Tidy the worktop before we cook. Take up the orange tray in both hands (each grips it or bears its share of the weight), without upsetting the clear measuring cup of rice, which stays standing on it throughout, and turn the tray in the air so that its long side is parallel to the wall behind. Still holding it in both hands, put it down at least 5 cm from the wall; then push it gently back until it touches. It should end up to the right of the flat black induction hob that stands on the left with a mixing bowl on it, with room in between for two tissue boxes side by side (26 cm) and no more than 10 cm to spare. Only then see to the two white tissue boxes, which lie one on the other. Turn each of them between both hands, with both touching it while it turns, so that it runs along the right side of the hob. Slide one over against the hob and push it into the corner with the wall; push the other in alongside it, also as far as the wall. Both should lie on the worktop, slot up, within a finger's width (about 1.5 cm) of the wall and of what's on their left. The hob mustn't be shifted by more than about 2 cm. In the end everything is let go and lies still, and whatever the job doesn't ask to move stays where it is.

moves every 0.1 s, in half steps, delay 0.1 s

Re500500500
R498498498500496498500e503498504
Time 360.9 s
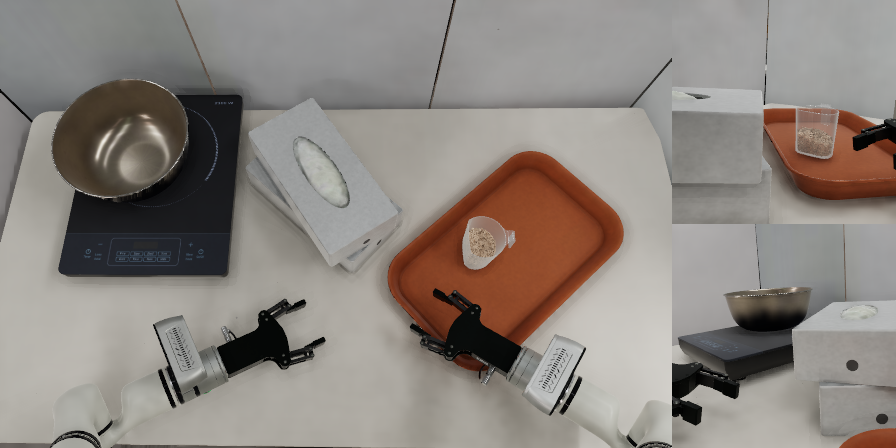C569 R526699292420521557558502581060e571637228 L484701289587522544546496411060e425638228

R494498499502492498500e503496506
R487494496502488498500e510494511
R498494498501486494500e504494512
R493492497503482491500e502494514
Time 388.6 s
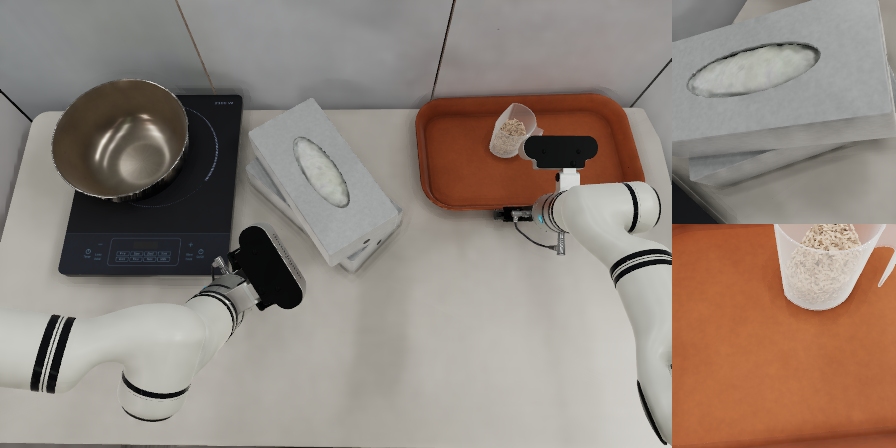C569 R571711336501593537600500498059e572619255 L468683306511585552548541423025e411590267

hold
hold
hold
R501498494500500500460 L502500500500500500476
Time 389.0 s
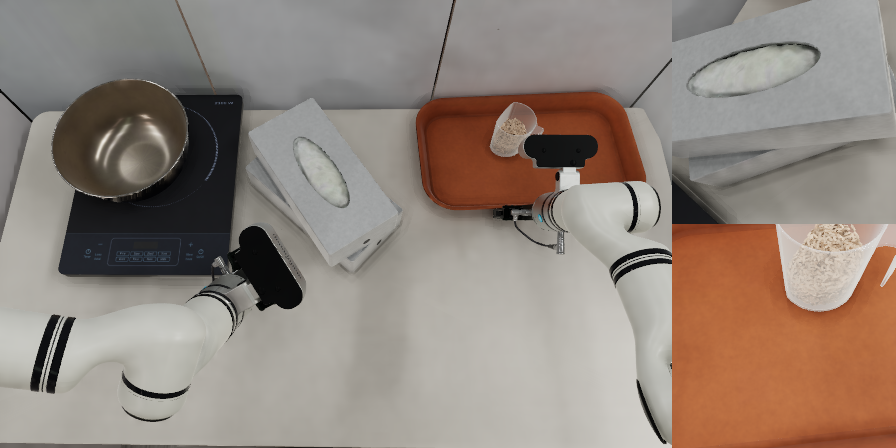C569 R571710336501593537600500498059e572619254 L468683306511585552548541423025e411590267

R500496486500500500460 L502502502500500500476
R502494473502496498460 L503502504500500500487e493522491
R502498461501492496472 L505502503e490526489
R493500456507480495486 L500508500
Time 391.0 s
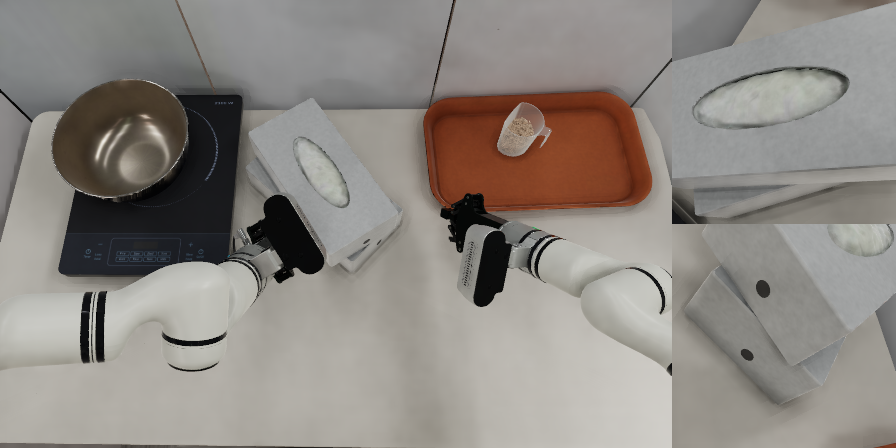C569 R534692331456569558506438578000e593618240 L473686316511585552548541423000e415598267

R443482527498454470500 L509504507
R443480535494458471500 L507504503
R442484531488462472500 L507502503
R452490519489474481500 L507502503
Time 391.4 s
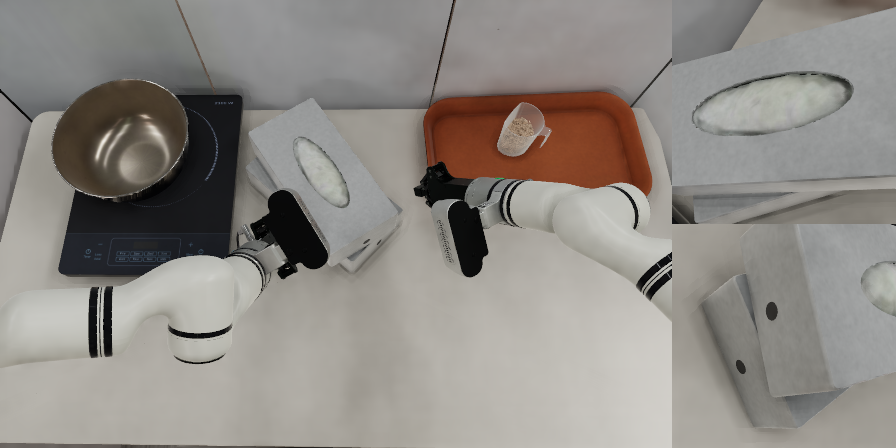C569 R524688339456578544467441573000e584609256 L474687318511585552548541423000e416598267

R463494508492482489500 L506502501
R489510494493492491500 L504502499
R495508491493498497500
R504512487
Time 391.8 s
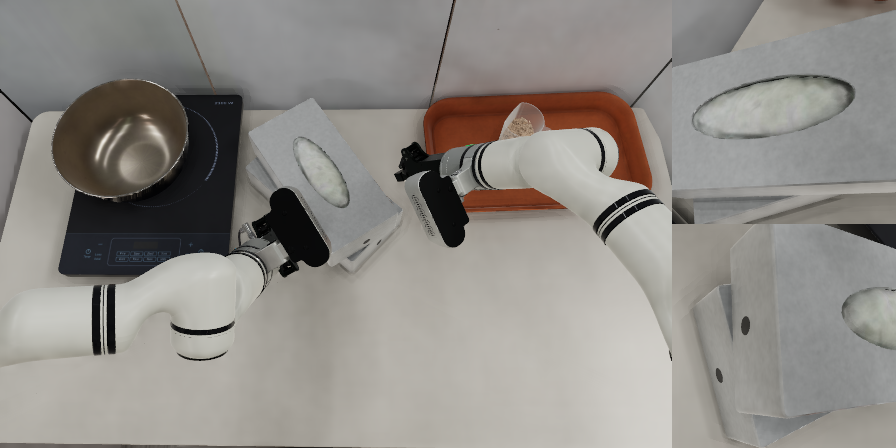C569 R518685343457583537455445571000e572604265 L474687319511585552548541423000e416598267

R504512487
R502510488
R502510490
R505510491
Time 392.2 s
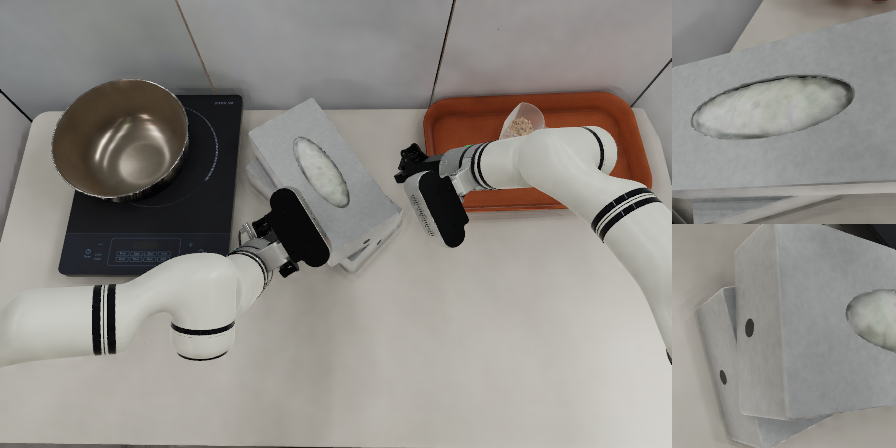C569 R518685342457583536455446571000e572604265 L474687318511585552548541423000e416598267

R501506496
R502504498
hold
hold
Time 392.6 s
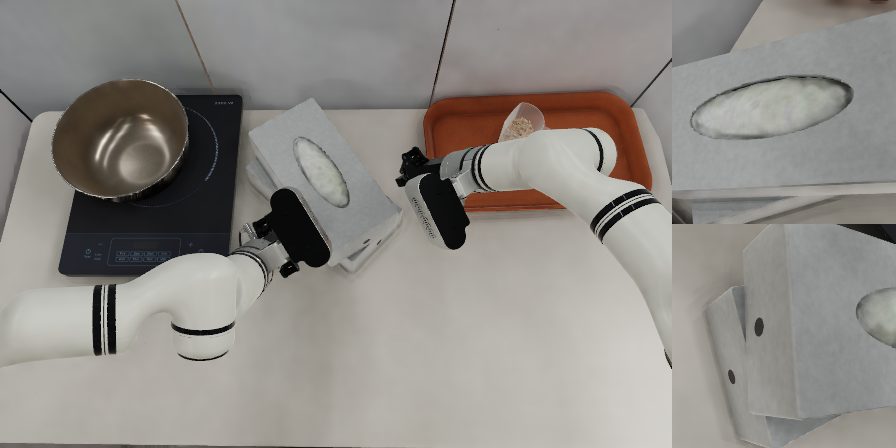C569 R518686341458584535455447572000e572604265 L475687318511585552548541423000e417598267

hold
R489504494 L509504505
R480508487 L520508511
R473512482 L530510514
R473512482 L535510515
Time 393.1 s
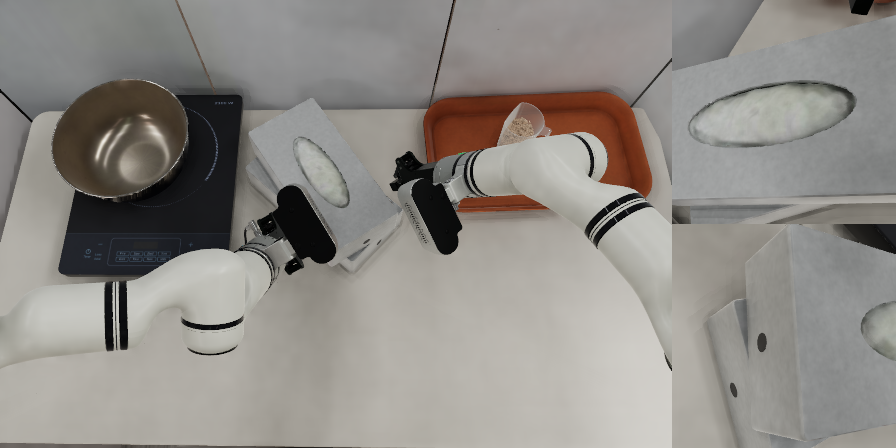C569 R515687339458584535455448572000e572605264 L477688320511585552548541423000e419599268

R476506485 L528504512
R482502489 L524498509
R487500492 L515498506
R486498490 L519496505
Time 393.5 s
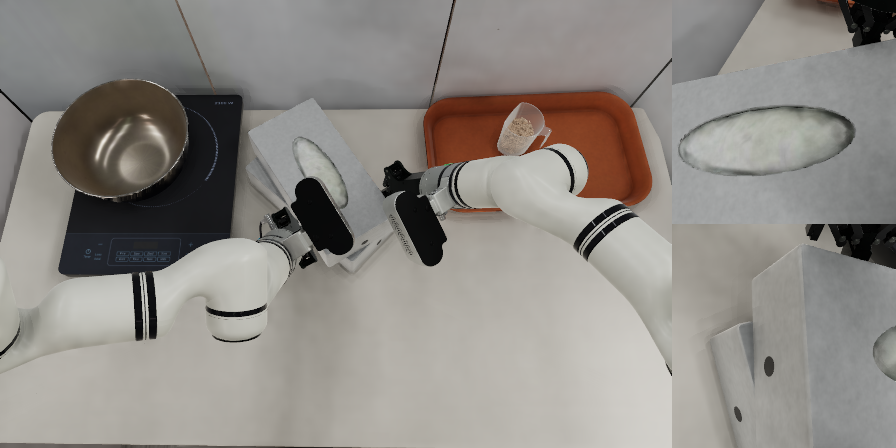C569 R512689337459584535455447572000e572606264 L480689322510585552549541423000e424600269

R486498488498500502500 L517494504501504496500
R486498486497502505500 L515492504501508496500
R483498480495508505500 L512492502501514496500
R484498476493512505500 L510492502501518496500
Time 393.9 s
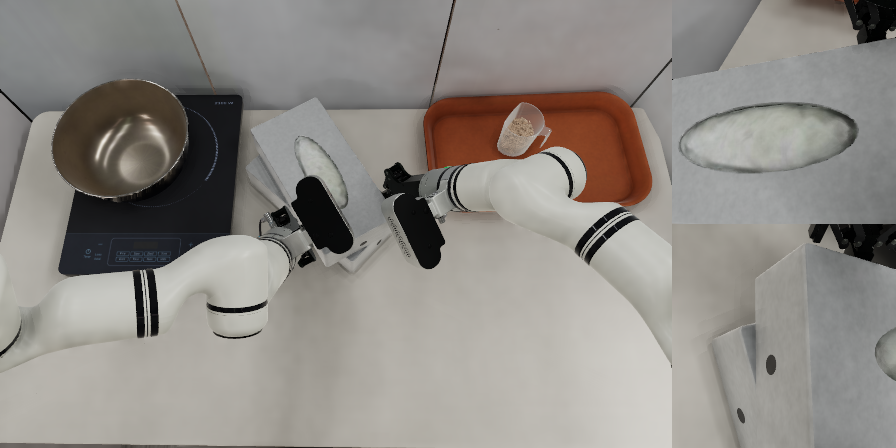C569 R512689336460584536457448574000e573606263 L480690323510585551546541422000e423599269

R482496472493512505500 L509492503501520494500
R482496472493514507500 L506492501501524494500
R480494473493514507500 L504492501501524494500
R480494473493514507500 L506490501501524494500
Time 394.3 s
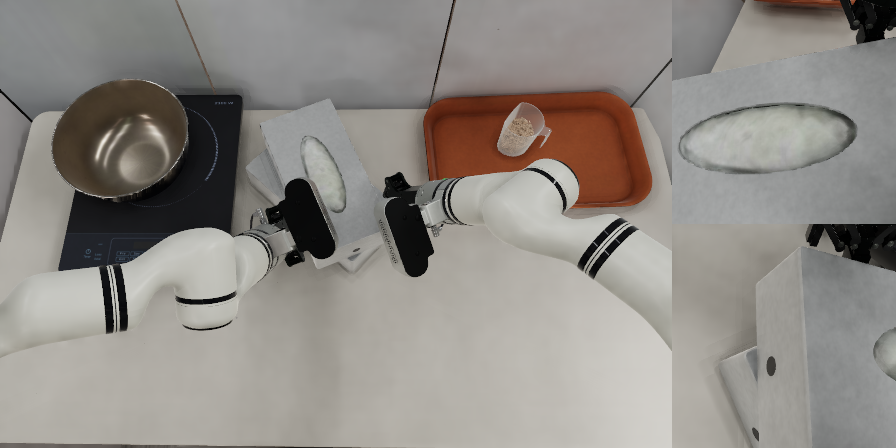C569 R511689332462585536468451581000e576605263 L478690323517585549534541416000e418596268

R478494475493514509500 L507490503499524494500
R478494477493516509500 L507492503499524494500
R476492477495516509500 L507490505501522494500e479490493
R476492477495514509500 L507490505501522496500e481494493
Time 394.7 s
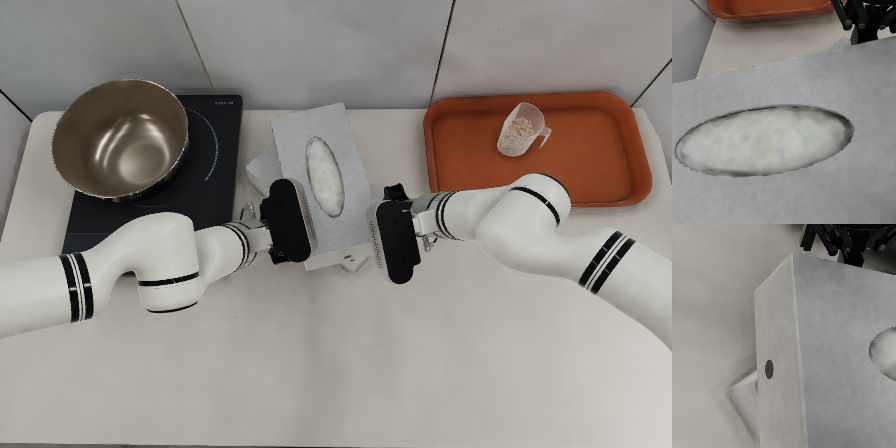C569 R510689327464586537481455587000e578606262 L476689324525586545519541411000e413592268

R477494479495514509500 L509492505499522494500
R477494479496516511500 L509492505499522492500
R475494482496514511500 L507488509501518494500
R475492483495512509500 L509488509501514494500e489506494
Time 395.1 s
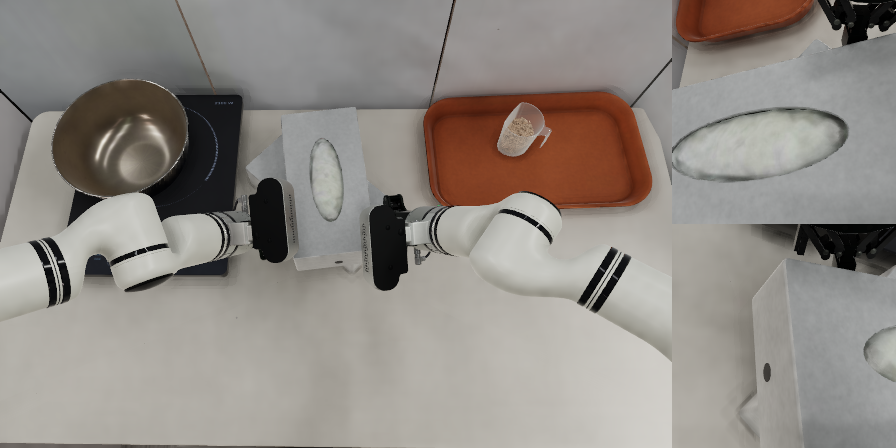C569 R508689323465586538496458591000e579608260 L474690325533586539502540409000e410589267

R478494487497508507500 L513488506501510494500e486518490
R478494489499504506500 L510498497497504494500
R491496495501502506500 L503502493
R502498498 L498500498
